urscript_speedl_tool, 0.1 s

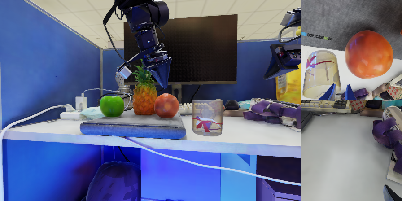R 307 -50 306, 1 43 90, 100 0 -1, 87. L 35 -37 384, 36 89 29, -28 -20 94, 13. Camera 99, 0 2 100, 100 0 0

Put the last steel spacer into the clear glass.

speedl(in_tool([0.000, 0.000, 0.000, 0.00, 0.00, 0.00]), a=5) # right
rq_move(0) # right
speedl(in_tool([0.114, 0.058, -0.040, -0.16, 0.07, 0.37]), a=5) # left
rq_move(217) # left
